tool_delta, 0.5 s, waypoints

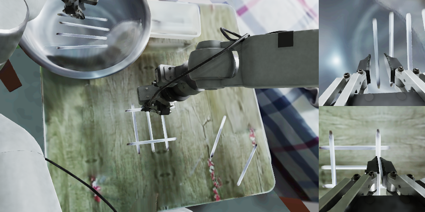R 158 807 237, -26 97 -4, -16 0 99, 7. L -31 810 519, 25 95 19, 2 19 -98, 23. Camera 848, 24 93 29, 97 -25 0

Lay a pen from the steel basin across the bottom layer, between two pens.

R494495521501500500493 L515500528500501500495
